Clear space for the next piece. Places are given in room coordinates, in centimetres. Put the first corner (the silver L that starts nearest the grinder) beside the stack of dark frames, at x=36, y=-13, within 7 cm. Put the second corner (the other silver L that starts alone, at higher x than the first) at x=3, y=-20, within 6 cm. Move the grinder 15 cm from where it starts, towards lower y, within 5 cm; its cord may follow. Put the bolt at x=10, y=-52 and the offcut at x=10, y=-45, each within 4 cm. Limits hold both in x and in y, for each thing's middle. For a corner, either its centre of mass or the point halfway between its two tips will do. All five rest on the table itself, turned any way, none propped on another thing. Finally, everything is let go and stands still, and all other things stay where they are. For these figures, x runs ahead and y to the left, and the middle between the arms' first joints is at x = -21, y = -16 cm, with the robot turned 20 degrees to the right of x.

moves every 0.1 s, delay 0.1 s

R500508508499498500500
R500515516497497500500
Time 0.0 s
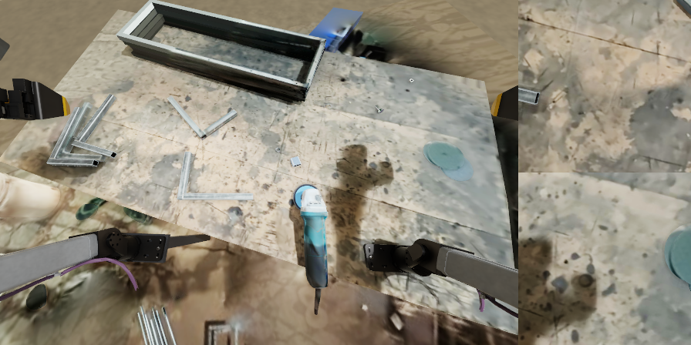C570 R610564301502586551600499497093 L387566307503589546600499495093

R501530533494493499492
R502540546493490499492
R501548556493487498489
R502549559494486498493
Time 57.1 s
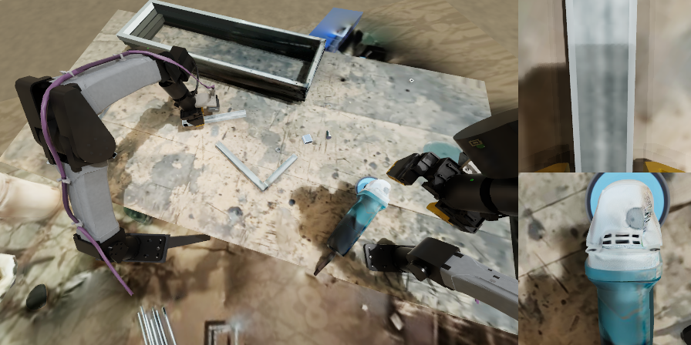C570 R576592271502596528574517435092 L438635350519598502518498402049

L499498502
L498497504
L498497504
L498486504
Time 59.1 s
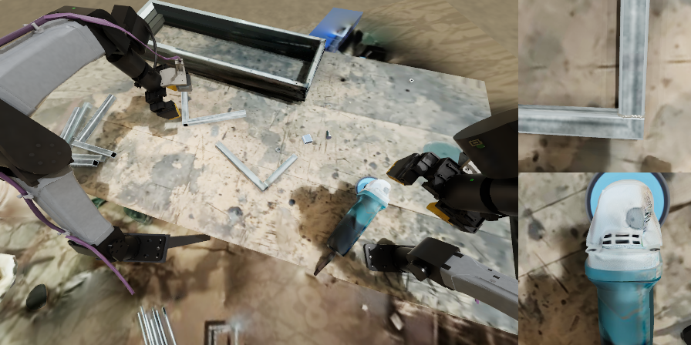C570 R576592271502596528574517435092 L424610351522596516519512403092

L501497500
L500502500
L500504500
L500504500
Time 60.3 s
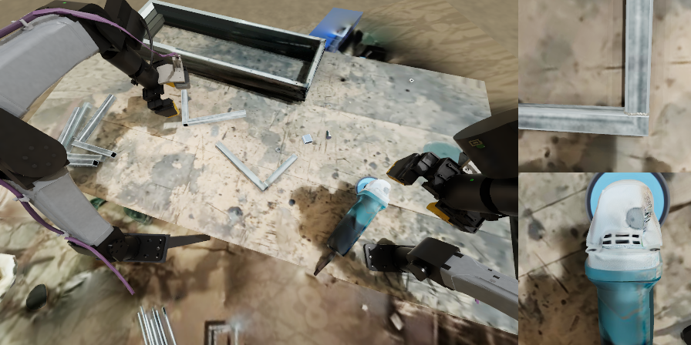C570 R576592271502596528574517435092 L425608352522596518518515403092

L499503500
L500503500
L499503500
L499503500
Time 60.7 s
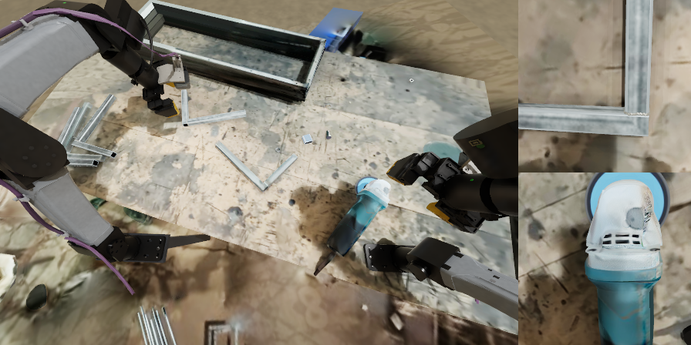C570 R576592271502596528574517435092 L425608352522596518518515403092

L500503500
L500502500
L500502500
L500502500
done
